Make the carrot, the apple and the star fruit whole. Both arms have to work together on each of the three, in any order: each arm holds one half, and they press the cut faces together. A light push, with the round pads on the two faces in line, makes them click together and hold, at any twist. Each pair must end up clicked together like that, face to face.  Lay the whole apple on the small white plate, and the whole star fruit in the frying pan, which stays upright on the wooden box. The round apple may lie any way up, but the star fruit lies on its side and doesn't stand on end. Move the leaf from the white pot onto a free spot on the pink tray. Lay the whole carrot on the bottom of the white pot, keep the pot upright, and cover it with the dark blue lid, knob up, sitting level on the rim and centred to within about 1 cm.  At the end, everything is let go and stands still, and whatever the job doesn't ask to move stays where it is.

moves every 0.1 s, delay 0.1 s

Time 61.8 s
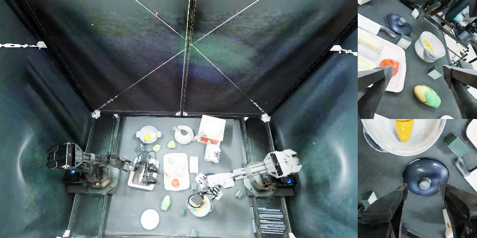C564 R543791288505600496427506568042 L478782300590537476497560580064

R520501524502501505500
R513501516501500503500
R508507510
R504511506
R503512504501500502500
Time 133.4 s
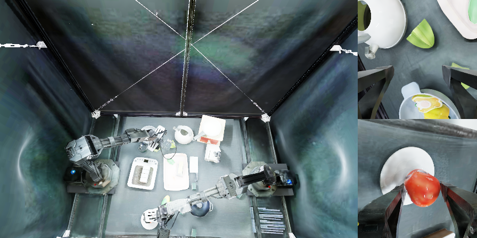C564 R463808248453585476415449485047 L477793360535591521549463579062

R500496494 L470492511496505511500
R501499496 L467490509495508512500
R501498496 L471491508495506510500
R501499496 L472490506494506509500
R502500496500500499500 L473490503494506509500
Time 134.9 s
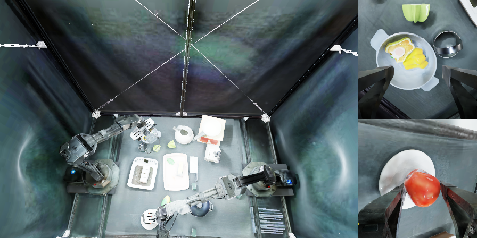C564 R462808247452584476416448486047 L453788364511599503571490569062

R502499498 L495512499497501502500
R502501499500500499515 L495510499497500502500
R502500498500500499515 L496508499
R500499500500500500510 L496506499
R498496501 L496506499
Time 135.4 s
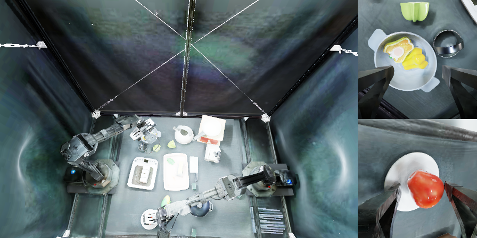C564 R464810246454586476415450485061 L453789364511599502572491569062

R497495502 L497506498
R497495502 L496506498
R497495501 L497505498
R497495501 L498503499
R498496501 L499502499
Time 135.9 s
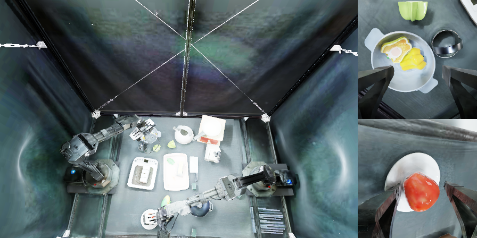C564 R464810246454585476415450485061 L452790364510599500572492569062

R498496501
R498496500
R499496500
R498496500
R498497500
R499497500
R499496500
R499498500
R499498500
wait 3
R504491503 L506502502501501503500
R509483505 L510506503502501506500
R514474512499503498500 L519507505504502509500
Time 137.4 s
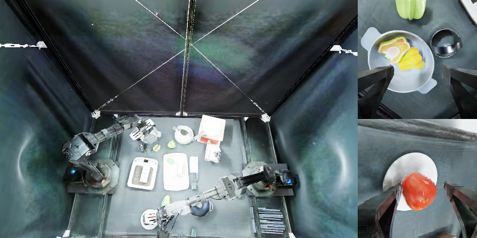C564 R464806246453585476415449485061 L452792364506600500572495570062

R518470518499505496500 L526507504506503510500
R518472520499506495500 L527507504507503510500
R519478527499510493500 L526506504507503509500
R520484532499513490500 L525505504508502508500
R518489529500512491500 L522503503507502506500
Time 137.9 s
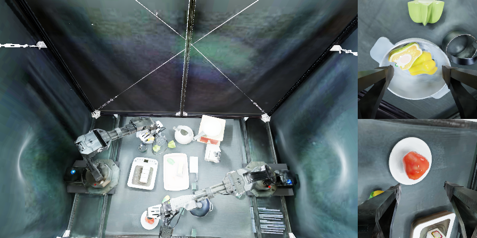C564 R471793254456587479411455497061 L461797366491599508573501568062

R518494533500514490500 L519501501506502504500
R520496535500516489500 L516501501505502503500
R516498527500512491500 L512498501504501502500
R517500530501513491500 L509496501
R520501532500515490500 L507495500
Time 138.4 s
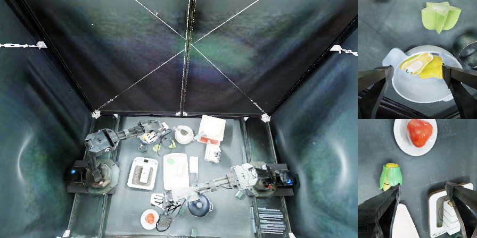C564 R476789267464592487407466517061 L465799367485598513574502567062

R516502525500511492500 L506495500
R518502528501513492500 L506495500
R522503531501517490500 L506496500
R526502536501520488500 L504496500
R526502539501520488500 L503497500
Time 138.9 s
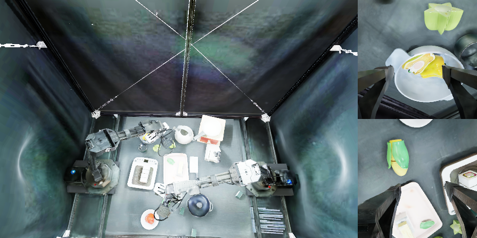C564 R483787279473596494411478540061 L467798367485598515575501567062

R527503539502520489500 L501498500
R528504537502520489500
R529504534502520489500
R530504534502521489500
R531504533503521489500
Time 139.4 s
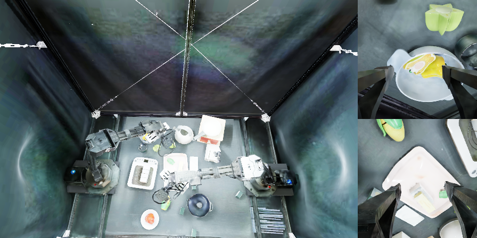C564 R493786295486599502426488567061 L467798367485598515575501567062

R531504533504521489500
R531504531504520489500
R530504528504519490500
R522505520503513492500
R520506516502511493500
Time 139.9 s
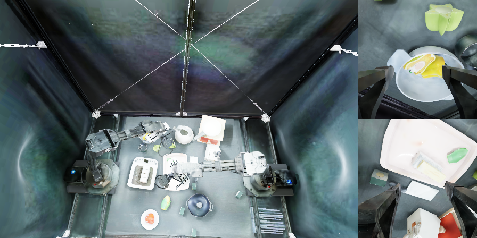C564 R503786307499600509449492586061 L467798367485598515575501567062

R520506515502511493500
R519505514502510494500
R515505513502507495500
R513506510502506495500
R513506509502506495500
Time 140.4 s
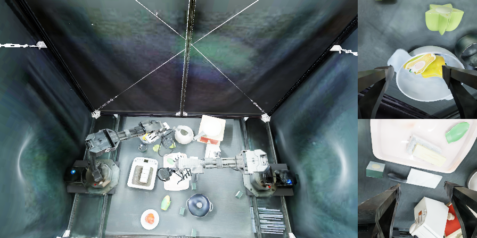C564 R508786312505599510461493592061 L467798367486598515575501567062

R513506508502505495500
R512506509501505495500
R511506508501504496500
R510507507501504496500
R511507506502504496500
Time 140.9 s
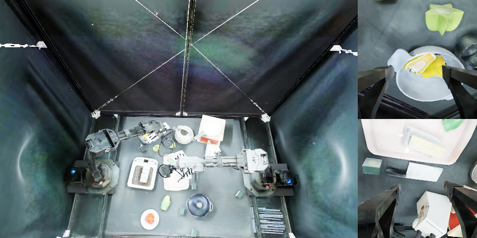C564 R510786315509599511468492594061 L467798367486598515575501567062

R509506505501503496500
R507506504501501497500
R506507503500500497500
R505507502
R505506502
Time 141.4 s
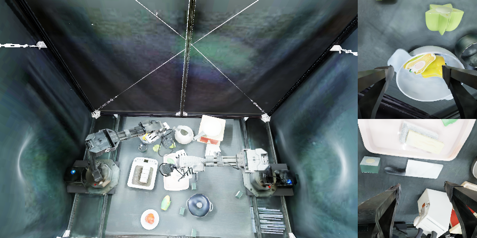C564 R512786316510599512470492595061 L467798367486598515575501567062

R505506503
R504505502
R502504502
R501503500
R500503500
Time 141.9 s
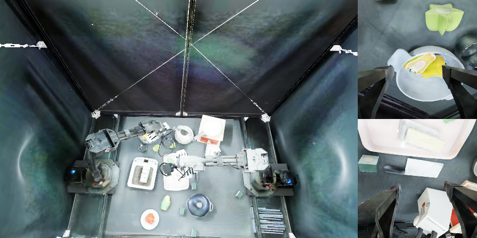C564 R513787316512599512470492595061 L467798367486598515575501567062

R500503500
R500502500
R501502500
R500502499
R500502499
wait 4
L500493500
L500486500
L501479500
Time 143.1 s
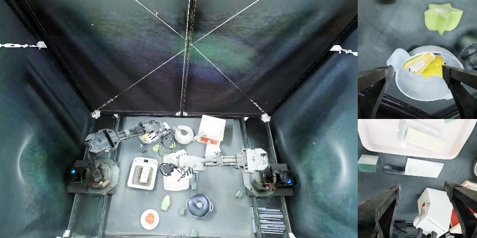C564 R513787316512598512470492595061 L466796367485598515574501567062

L502476500
L502475498
L503475497
L504487491
L504500484
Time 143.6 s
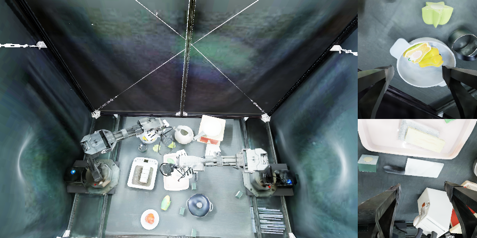C564 R513787316512598512470492595061 L467787366485598515574501567062

L503510482
L501516483
L499519485
L498520487
L498522487
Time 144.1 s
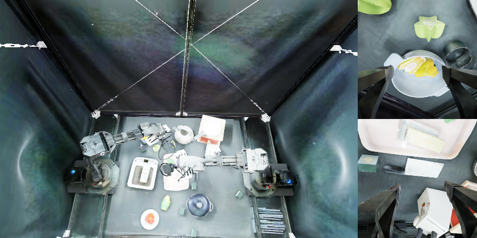C564 R513787316512598512470492595061 L468793359486598515574500567062

L497523488
L497525488
L496526489
L496527490
L495528491
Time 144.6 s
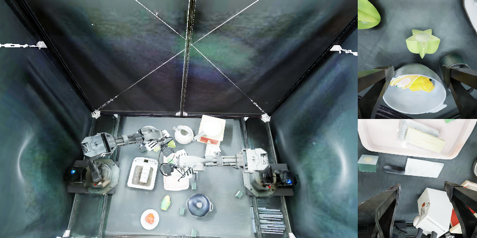C564 R513787316512598512470492595061 L467801355487598516574499567062

L495528493
L495526496
L496521498
L496518499
L495517499
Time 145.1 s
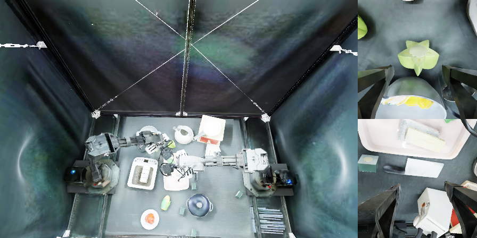C564 R513787316512598512470492595061 L467809353487598516575499567062

L494516499
L495515500
L495514500
L495513500
L494512500
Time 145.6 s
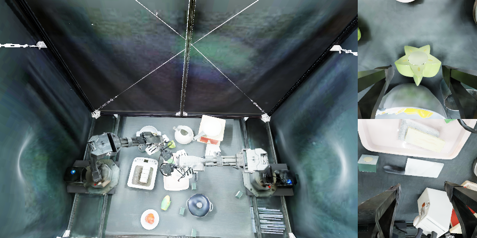C564 R513787316512598512470492595061 L467812353488598516575499566062

L494511500
L494509500
L494508500
L495507500499499502492
L495506500499499502492
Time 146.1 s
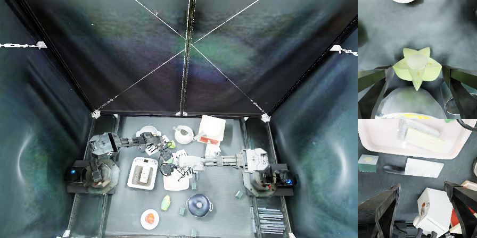C564 R513787316512598512470492595061 L466814353487598516575499566060

L496504501500499501484
L497503501500499501484
L498502501500500501484
L498502500499500501484
L497501500499500501484
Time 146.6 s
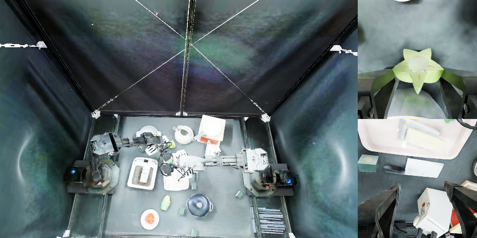C564 R513787316512598512470492595061 L466815353487598516575499566038

L497502499499500501484
L497502499499500501484
L498501500500500501492
L498501500500500501492
L498501500500500501492
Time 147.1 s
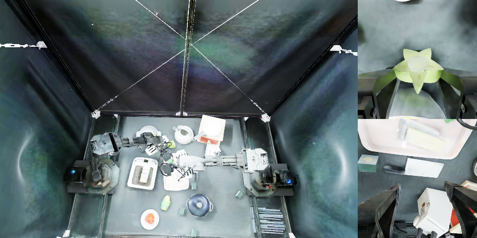C564 R513787316512598512470492595061 L466815353487598516575499566037

L498501500
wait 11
L499492500
L500483500
L499469499
L501456498501500497490
L504454498501501496490
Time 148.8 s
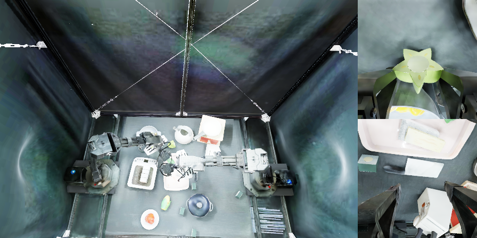C564 R513787316512598512470492595061 L462809352482597514574504567037

L496460492501501495490
L487466486501501496490
L480468481501501496490
L487478485501501497490
L485482483501502497490
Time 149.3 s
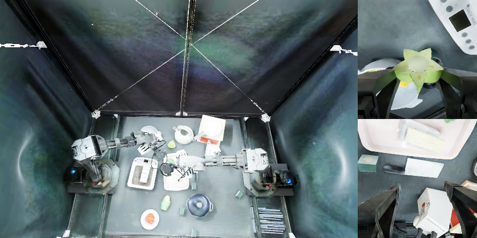C564 R513787316512598512470492595061 L455796348484598514574502568037

L479485480501502498490
L474483476501501497490
L483487482
R495501505 L481490483
R490501509 L476492481
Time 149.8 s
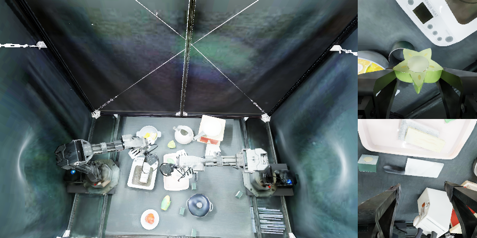C564 R512787316512598512470492595061 L444792341484598515574502567037

R487502512 L473492479
R482504522 L476494481
R477505529 L479496484
R476505531 L482498486
R477507534 L488498489
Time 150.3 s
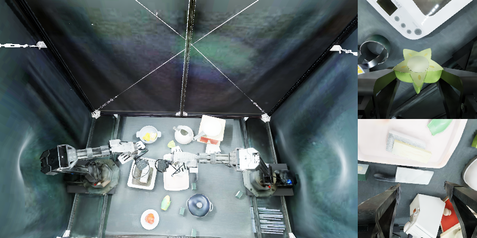C564 R504789324513598512469493595061 L432790334485598515574501567037

R478508536 L493499492
R479509537 L495499493
R485506528 L498499495
R488507529 L501499497
R488509531 L503499498
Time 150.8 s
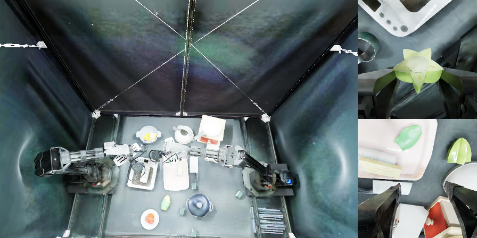C564 R496793337513598512469493595061 L428790332485598515574501567037

R490510534 L504499498
R493506528 L504499498
R496506522 L504499498
R497506517 L504499499
R498507515 L503499499
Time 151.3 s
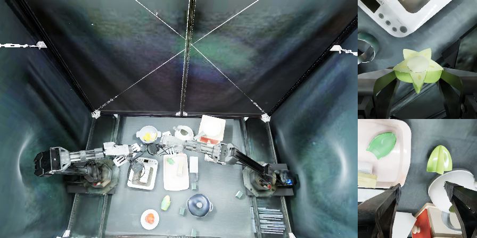C564 R493798347513598512469493595061 L429790331486598515574501567037

R498505515 L503499500
R499503513
R499501510
R500502508
R500502507
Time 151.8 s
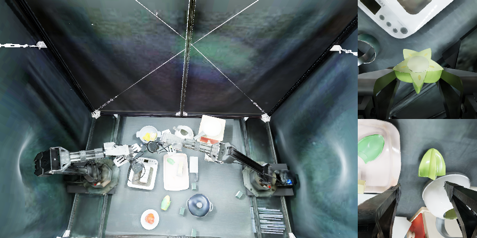C564 R492801351513598512469493595061 L429790331486598515574500567037

R500503508
R501504508
R500502506
R500500505
R501499504
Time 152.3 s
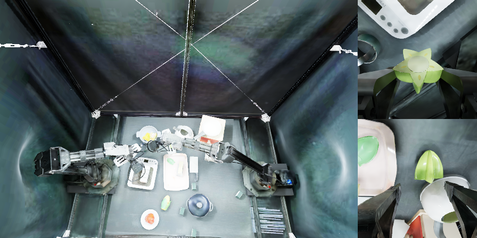C564 R492803353513598512470492595061 L429790331486598515574500567037

R500498503
R501498503
R501498503
R501498502
R500498502
hold
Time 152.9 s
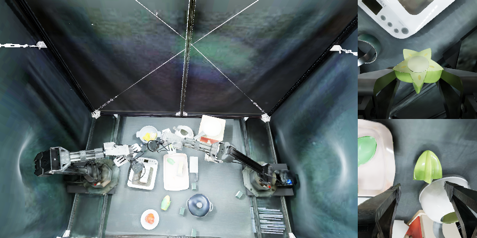C564 R492803353513598512470492595061 L429790331486598515574500567037

R500498500
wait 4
R497503503501500500500
R493507508502500499500
R493517508
R496522506
R497521504
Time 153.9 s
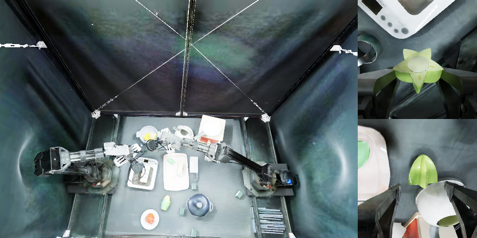C564 R491806356514598514470491595061 L429790331486598515574500567037

R498518503
R498515503
R499514502
R501515501
R502515501
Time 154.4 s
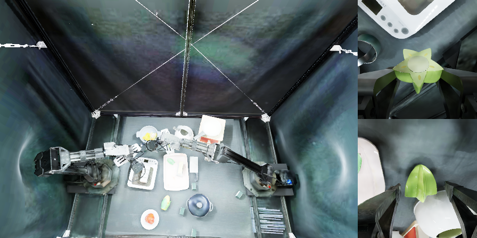C564 R490811357512598514470490595061 L429790331486598515574500567037

R502515501
R503514501
R503512500
R503510500
R501506500
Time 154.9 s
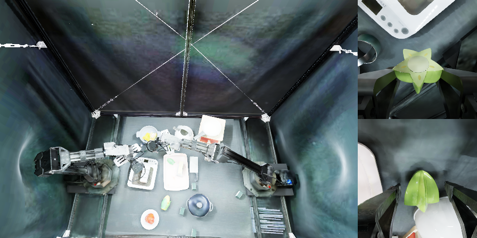C564 R490814357513598514469491595061 L429790331486598515574500567037

R501504500500501500492
R501504500500501500492
R501503500500501500484
R500500500500501500484
R500500500500500500484
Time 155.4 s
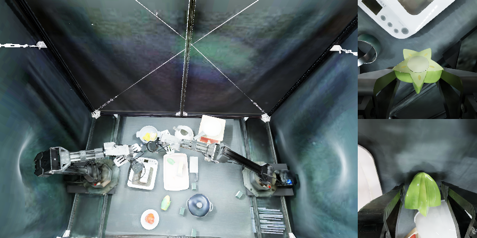C564 R490815357513598514469491595042 L429790331486598515574500567037

R500500500500500500484
R500500500500500500484
R500500500500500500484
R500500500500500500492
R500500500500500500492
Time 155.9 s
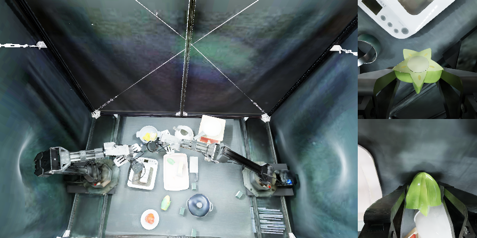C564 R490815357513598514469491595039 L429790331486598515574500567037

R500500500500500500492
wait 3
R499491501
R498481501
R493471503502501505490 L498501497498499499490
R488467503504502508490 L497503494496498499490
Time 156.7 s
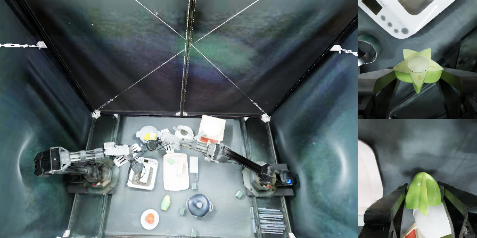C564 R490811357513598514471490595039 L429790331487598515574500567037

R487467503504501509490 L496503493496497499490
R479468504506502514490 L494506488492494497490
R470472506507503519490 L493507483488491494490
R464475506508504522490 L493508478485488492490
R462477505508504522490 L495507476484487490490
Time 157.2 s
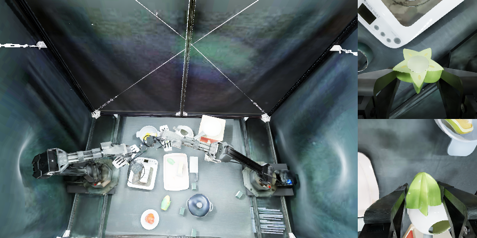C564 R481801361493597522480477595039 L428791325493600501568504573037

R462478503507503522490 L499505475484487489490
R460477500507502523490 L502504476484486488490
R460475497506502524490 L505502478485486488490
R460474494505502524490 L507501479486486487490
R461473492504501524490 L510499481486486486490
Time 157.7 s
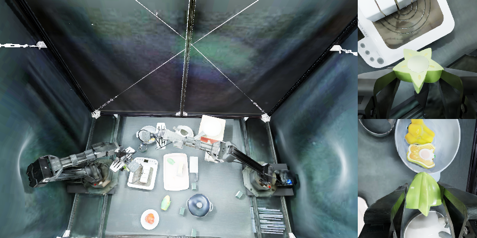C564 R466794364464588531497465594039 L430792315513597479554510584037

R462472491504501524490 L512497484487485486490
R463469488503500525490 L513496487488484486490
R464468486502499525490 L514495489489485485490
R466467485501499525490 L515493493490485484490
R468466483500499525490 L516492496490484484490
